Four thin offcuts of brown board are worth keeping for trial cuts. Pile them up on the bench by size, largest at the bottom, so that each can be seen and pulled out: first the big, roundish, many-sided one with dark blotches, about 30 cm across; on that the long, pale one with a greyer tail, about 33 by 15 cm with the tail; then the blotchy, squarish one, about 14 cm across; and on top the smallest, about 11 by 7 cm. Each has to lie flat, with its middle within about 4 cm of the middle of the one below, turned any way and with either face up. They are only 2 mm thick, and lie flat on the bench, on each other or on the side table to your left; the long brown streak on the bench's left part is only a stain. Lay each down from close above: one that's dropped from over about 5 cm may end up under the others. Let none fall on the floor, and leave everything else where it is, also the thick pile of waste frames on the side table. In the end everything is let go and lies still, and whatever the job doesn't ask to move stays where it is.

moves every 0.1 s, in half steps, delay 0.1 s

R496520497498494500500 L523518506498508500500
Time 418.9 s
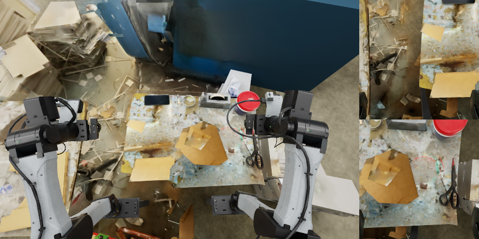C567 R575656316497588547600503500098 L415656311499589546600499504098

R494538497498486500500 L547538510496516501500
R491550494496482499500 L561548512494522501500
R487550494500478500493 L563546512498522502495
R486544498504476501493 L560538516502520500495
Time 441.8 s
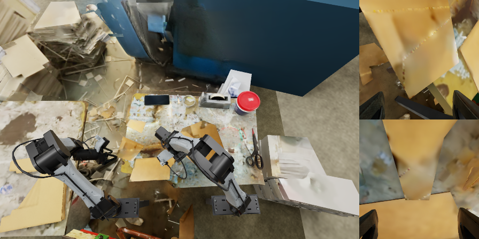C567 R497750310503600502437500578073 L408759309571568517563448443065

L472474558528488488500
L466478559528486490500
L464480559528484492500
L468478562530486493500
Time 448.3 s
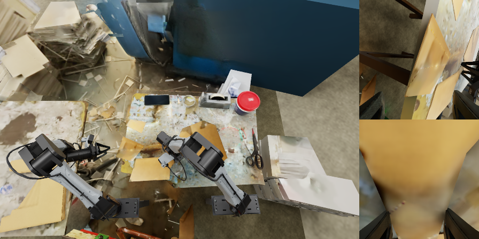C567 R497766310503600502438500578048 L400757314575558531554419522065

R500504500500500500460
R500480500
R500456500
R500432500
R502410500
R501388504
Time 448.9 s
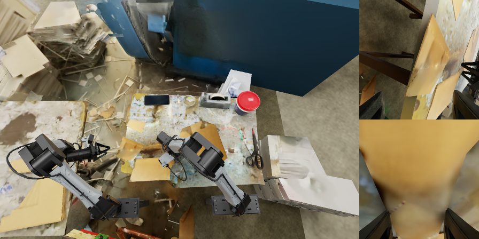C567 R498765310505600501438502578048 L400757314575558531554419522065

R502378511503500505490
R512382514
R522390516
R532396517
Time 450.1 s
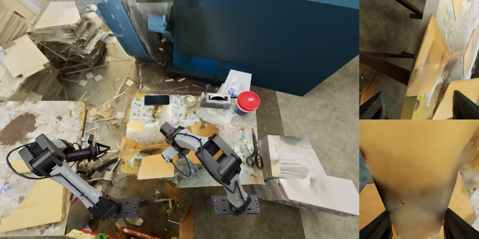C567 R503743312505600500438503579048 L400757314575558531554419522065

R494470509505498505490
R499484506
R504498501
R504502499
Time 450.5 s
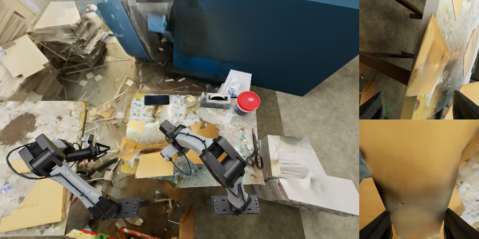C567 R502738313503600503437499578048 L400757314575558531554419522065

R502504498
R500504498
R502504498
R502504498
R500504498
R500504498
R502504498
R502504498
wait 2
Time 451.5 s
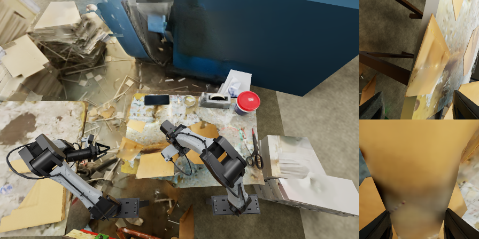C567 R503739313503600502437500578048 L400757314575558531554419522065

hold
hold
hold
hold
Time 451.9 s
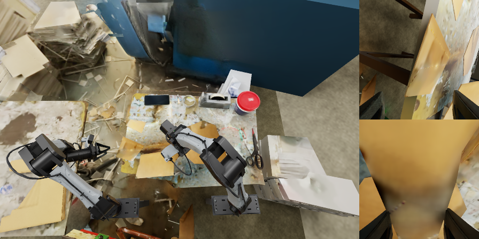C567 R503739313503600503437500578048 L400757314575558531554419522065

hold
R517500493498516500490
R537500486498532500490
R552498480498548502490
R553492482501556504490
R547488487503558507490
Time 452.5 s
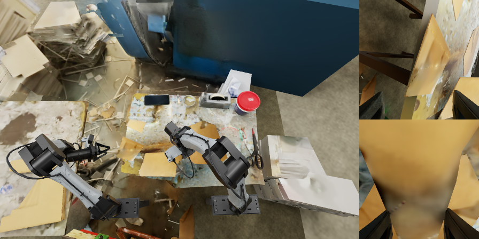C567 R511740310505600500452503588048 L400757314575558531554419522065

R543490487503558507490
R546492489503560507490
R550494492503560507490
R554494494503560505490
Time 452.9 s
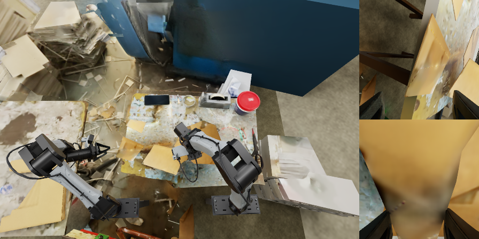C567 R520739307505600500475501597048 L400757314575558531554419522065

R553494498501560504490
R553496498501558504490
R553496496501558504490
R556496495501558504490
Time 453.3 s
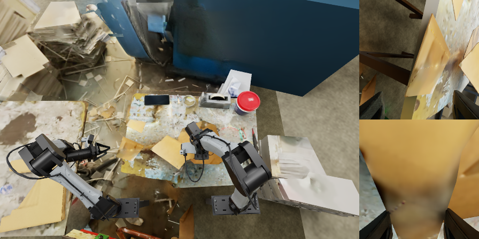C567 R531739306505600499505501600048 L400757314575558531554419522065

R553496496501558504490
R553498498503558505490
R553502498503556505490
R553514496501556504490
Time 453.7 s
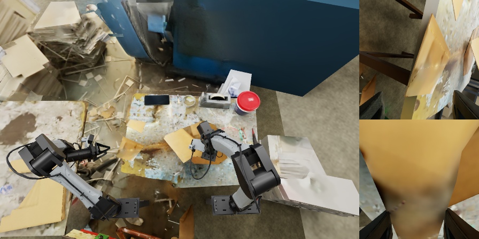C567 R542739305505600498533501594048 L400757314575558531554419522065

R551524500502556502490
R542544501504546503490
R534562501504536503490
R528580502502522502490
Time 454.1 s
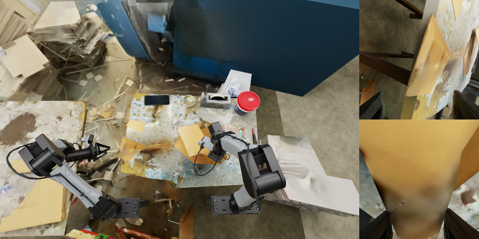C567 R552744304504600497559500581048 L400757314575558531554419522065

R521582505502512502490
R512564512506506503490
R507552517508502503490
R505544517508500503490
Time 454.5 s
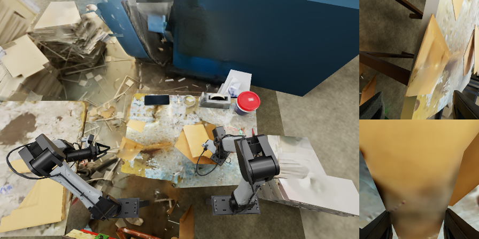C567 R556755303504600496564501577048 L400757314575558531554419522065

R506544511
R505540505
R506534503
R504526503
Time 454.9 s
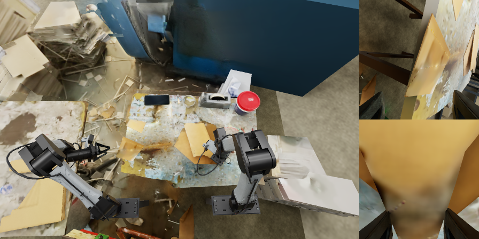C567 R557760304504600498564500577048 L400757314575558531554419522065

R504524503
R504524499
R506526499
R505520497
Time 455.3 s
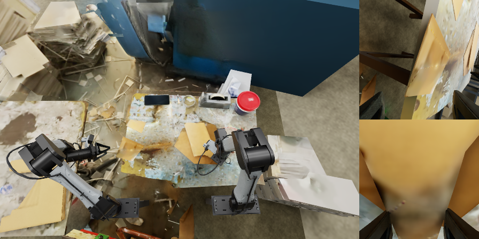C567 R558762304503600499564499577048 L400757314575558531554419522065

R503518496
R501516496
R501514494498496502522
R499512494496498501522
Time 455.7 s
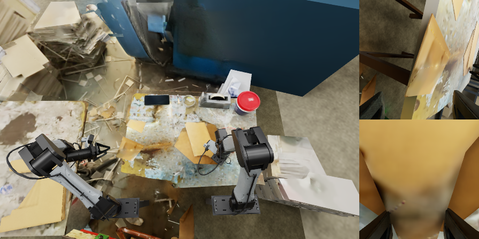C567 R559764305503600499564498577049 L400757314575558531554419522065

R499510494496498501520
R499510494
R499510494
R499508496
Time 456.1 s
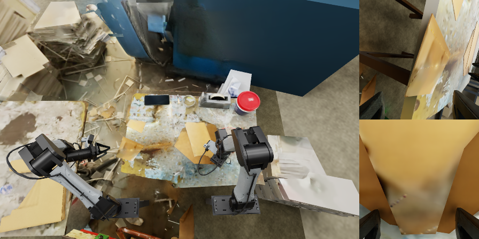C567 R559765304503600498564499577069 L400757314575558531554419522065

R498504502
R497500504
R497500506
R499500504
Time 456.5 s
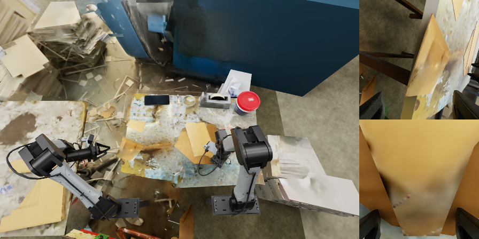C567 R559765304503600497563500577069 L400757314575558531554419522065

hold
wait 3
R500474498 L513522494500506500500
R501446496 L528542488498512500500
R503422494 L546556489500514500500
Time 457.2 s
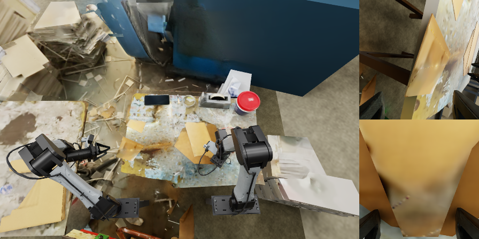C567 R559765304503600497563501577069 L400757314575558531554419521065

R505408493 L564570490498516500500
R510412473 L573570498500512500500
R515420456492500499500 L569564511500506502500
R524428439490498498500 L558550519
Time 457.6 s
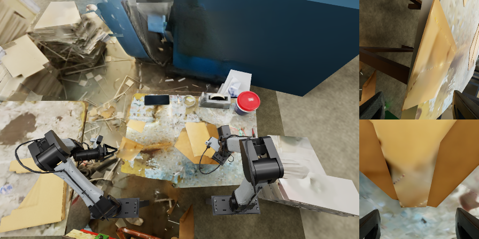C567 R559751306502600502564497577069 L410763313578558524555419518065

R530436426490498498500 L547540524
R523460435488498498500 L533532520504494499500
R512480453490498498500 L526526516504494499500
R503494470490498498500 L516518513505494497490
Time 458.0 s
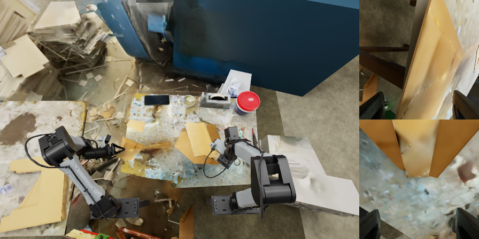C567 R563742300502600501564498577069 L417767315577560522558420518065

R502498476494498499500 L515512510505494497490
R501498482 L511494508503496496478
R503498484 L509476506503496496483
R502496490 L509454509505498497472
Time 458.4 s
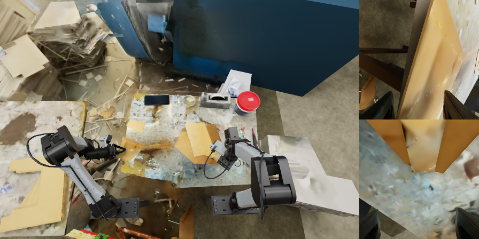C567 R563742297502600498563500577069 L419768315577560523557420519044

R501496496 L508434513506498499480
L510442516507498497470
L513456510503498496480
L517466507499498494493
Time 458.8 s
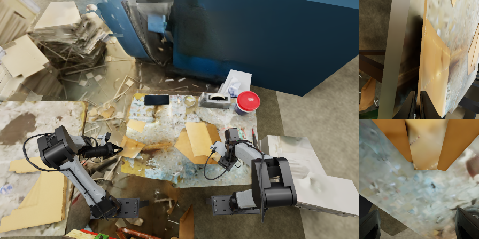C567 R563742297502600498563500578069 L419759317576560525557420517005

L518472503
L522454503
L521438507
L519436509
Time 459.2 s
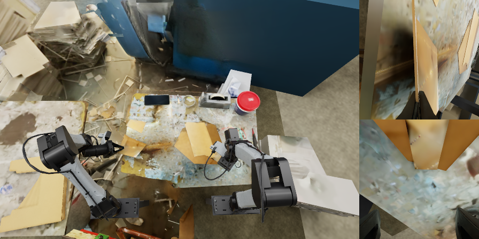C567 R563742296502600498563500578069 L422754317577559525557420518002

L517442509
L518454503
L516470501
L514476500
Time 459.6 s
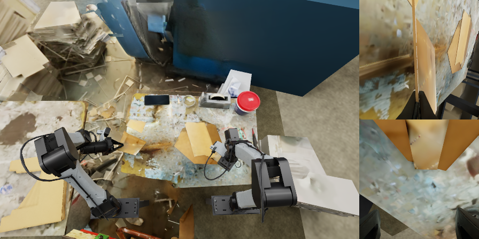C567 R563742296502600498563500578069 L424745318576560525558420518002

L512478502
L512474504
L511474506
L511474506
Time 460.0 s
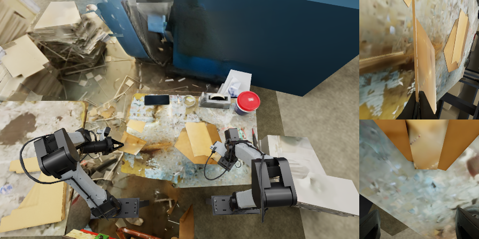C567 R563742296503600498563500578069 L425742318576561524558420519002

L512476504
L512476504
L509482506
L509488506
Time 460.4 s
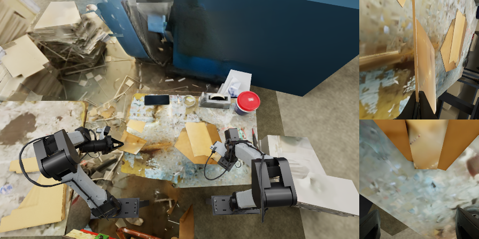C567 R563742296503600498563500578069 L426739318576561524558421519002

L507492505
L507492505
L505492505
L505494505
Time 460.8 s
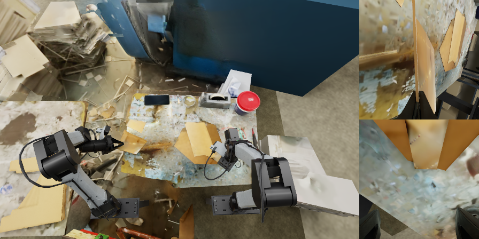C567 R563742296503600498563500578069 L426739318576561524557420520002

L505494505
L503496505
L502498502
hold
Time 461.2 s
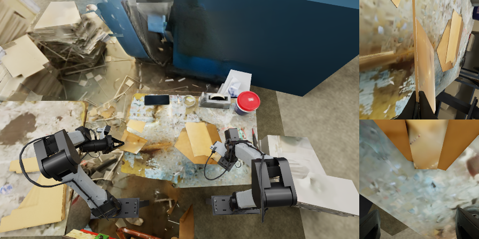C567 R563742296503600498563500578069 L427738319577559525556419519002

hold
hold
L516500499
L537500498
L551500498
